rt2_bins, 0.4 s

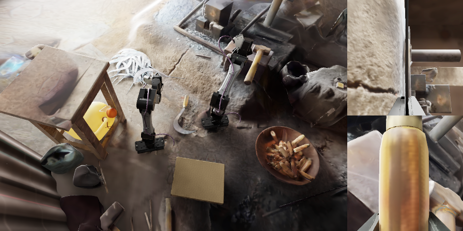R 220 -482 449, 69 -63 -35, -38 -74 56, 31. L 440 31 201, 93 -36 -2, 2 -1 100, 2. Camera -560 301 1280, 49 -19 -85, -37 -93 0

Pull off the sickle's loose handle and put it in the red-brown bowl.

0 98 108 135 134 115 92 255 128 128 128 128 128 128 255
